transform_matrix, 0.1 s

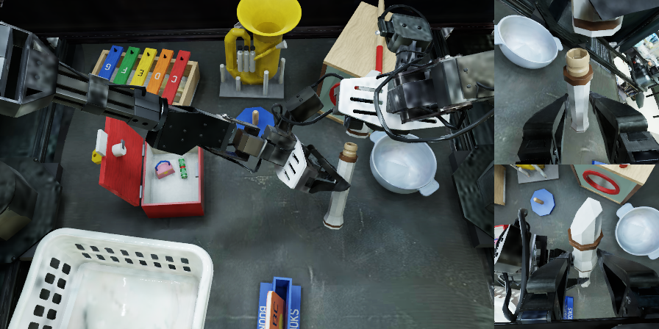R 51 -155 217, 40 16 -90, -5 -98 -20, 32. L -5 -135 126, -18 -90 -39, -77 -11 63, 24. Camera -296 21 770, 45 -1 -89, -2 -100 -1
right matrix: 0.914 -0.052 0.402 0.051 -0.126 -0.979 0.160 -0.155 0.386 -0.197 -0.901 0.217; gripper: 0.032
left matrix: 0.611 -0.770 -0.185 -0.005 -0.415 -0.113 -0.903 -0.135 0.674 0.628 -0.388 0.126; gripper: 0.024

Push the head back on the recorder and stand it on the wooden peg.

right matrix: 0.913 -0.049 0.404 0.050 -0.121 -0.981 0.153 -0.156 0.389 -0.189 -0.902 0.214; gripper: 0.000
left matrix: 0.596 -0.778 -0.196 -0.010 -0.413 -0.089 -0.906 -0.137 0.688 0.621 -0.375 0.134; gripper: 0.000
